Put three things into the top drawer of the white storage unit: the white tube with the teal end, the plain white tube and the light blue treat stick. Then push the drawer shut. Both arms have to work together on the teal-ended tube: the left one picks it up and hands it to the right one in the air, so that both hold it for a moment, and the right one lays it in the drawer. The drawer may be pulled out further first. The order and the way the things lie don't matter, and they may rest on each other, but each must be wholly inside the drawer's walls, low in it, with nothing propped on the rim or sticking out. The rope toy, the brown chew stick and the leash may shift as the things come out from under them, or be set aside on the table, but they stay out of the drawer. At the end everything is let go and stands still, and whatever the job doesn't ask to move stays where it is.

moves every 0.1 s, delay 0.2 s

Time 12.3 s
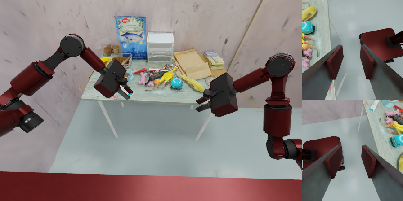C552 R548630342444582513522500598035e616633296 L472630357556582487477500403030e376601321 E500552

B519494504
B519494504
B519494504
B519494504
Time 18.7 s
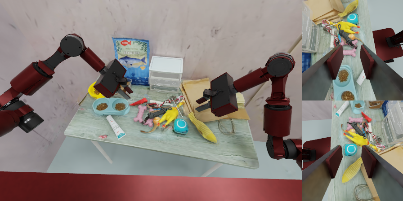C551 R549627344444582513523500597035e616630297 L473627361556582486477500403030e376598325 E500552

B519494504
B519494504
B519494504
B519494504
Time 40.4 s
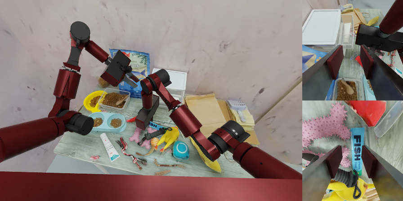C552 R497671345501600503545497589035e553617292 L484622371569571485479500402030e422610317 E500552

hold
hold
R499501502
R499502503
R500507506499498500500
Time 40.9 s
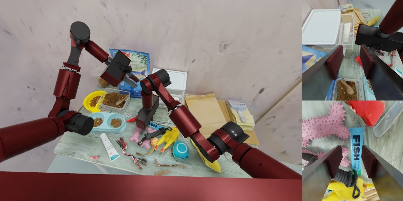C552 R497671345502600503545496589035e552617291 L484622371569571485479500402030e422610317 E500552

R499511509499496500500
R499514507
R500516503
R500514501
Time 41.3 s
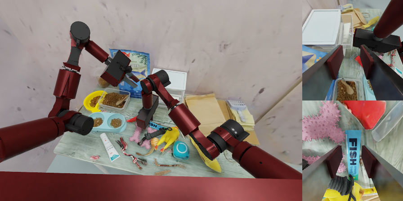C552 R497675348502600503542497591035e552616293 L484622371569571485479500402030e422610317 E500552

R500512500e495502493
R501506500500500500492e495501494
R500502498500500500492
R500501500500500500483
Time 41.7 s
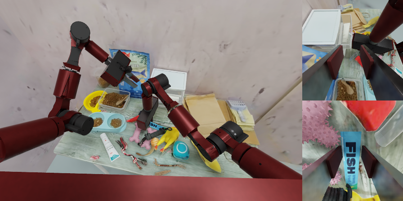C552 R497680348501600503542497591033e551616292 L484622371569571485479500402030e422610317 E500552

R500500500500500500483
R500500500500500500485
R500500500500500500492
R500500500500500500492
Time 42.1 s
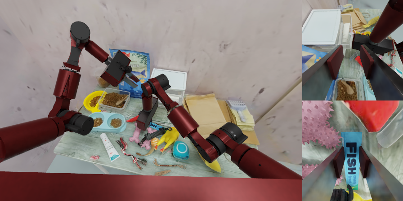C552 R497680348500600503542497591024e551616291 L484622371569571485479500402030e422610317 E500552

R500500500500500500492
hold
hold
hold
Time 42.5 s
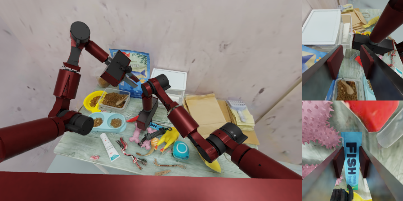C552 R497680348500600503542497591024e551617291 L484622371569571485479500402030e422610317 E500552

hold
R499497500502499501490
R499495500503498502490
R498492500507496506490
R498488501510494509490
R496490500509491507490
R493491501508488505490
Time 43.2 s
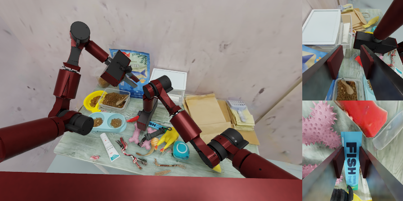C552 R495676349494599511538492592024e553622287 L484622371569571485479500402030e422610317 E500552

R492485500506488504490
R494481499505490502490
R500467497502495500490 L502502500
R505455495 L505503499
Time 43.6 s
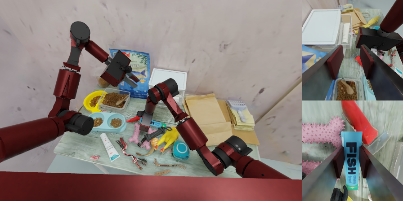C552 R492671348484597520523484596024e557627284 L484622371569571485479500402030e422610316 E500552

R518453493497501499490 L519511496
R530456489495502499490 L531519494
R538458487493502499490 L539525491
R542460486492501499490 L543527491
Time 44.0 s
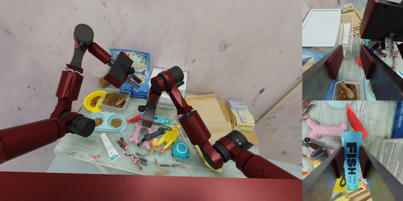C552 R496657346486597519520484597024e557624288 L487624371569571485479500402030e423611316 E500552

R536466488493501500490 L535525492
R530471490495501500490e504493509 L526521494
R523479493496500499490e501494506 L514513487
R516485494497500499490 L504508479
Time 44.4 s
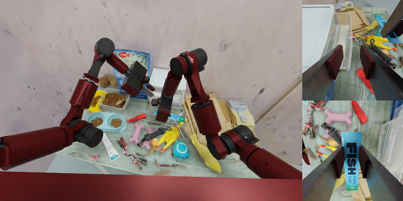C552 R513639339486599507522496597024e562621294 L504635367569571485479500402030e432616310 E500552

R508492497 L499504473
R503497499 L496502470
L495501472
L496501475
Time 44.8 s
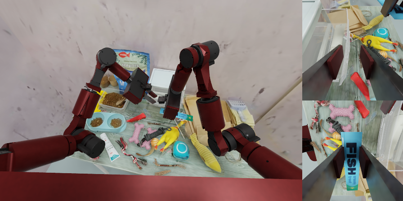C552 R518634337487599504522499598024e562619296 L505638358569571485479500402030e433623303 E500552

R499500503 L497500484
R497500507 L498500491
R493499515499500499490 L487492498
R490499522 L475484501500501500500
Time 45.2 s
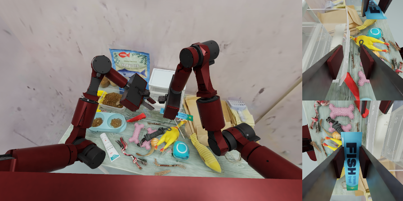C552 R518634337488599504522499598024e562618297 L503638349569571485479500402030e433628298 E500552

R486499533500500498490e487476511 L459499499503509501506
R482499540500500497490e483468514 L449516494506516502506
R479498540500500497490 L443526490506518502509
R480498540500500497490 L442528488506519502507e450507501
